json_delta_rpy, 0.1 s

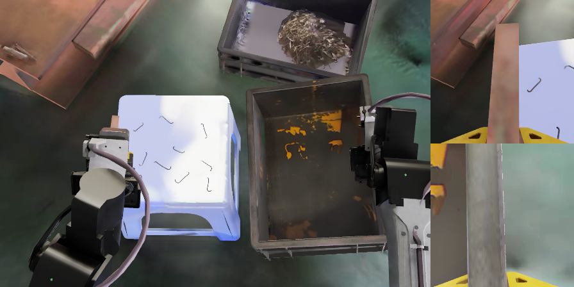R 297 -274 219, 42 -17 -89, 3 -98 20, 13. L 261 195 350, 86 7 -50, -1 -99 -17, 14. Camera 9 5 1102, 34 3 -94, 1 -100 -3

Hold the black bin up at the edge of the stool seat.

{"right": {"position": {"x": 0.2, "y": 4.9, "z": -0.1}, "rotation": {"roll": 0.0, "pitch": 0.0, "yaw": -0.2}, "grip": 0.00}, "left": {"position": {"x": 1.4, "y": -0.4, "z": -3.3}, "rotation": {"roll": 3.1, "pitch": 0.2, "yaw": 0.5}, "grip": 0.01}}
